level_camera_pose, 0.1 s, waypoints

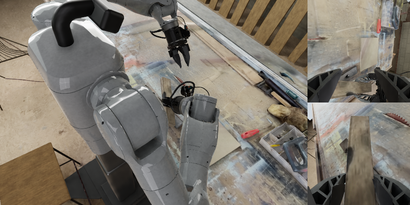R 72 746 563, -37 68 64, 89 45 4, 42. L 138 649 710, 37 71 -60, 37 -71 -60, 55. Camera 840, 1 79 61, 100 -1 0
R518686391463568564589545504042 L534662428537571440537429440055

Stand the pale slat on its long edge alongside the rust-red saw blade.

R524685391473566570586550486000 L535663426537571440537429440055
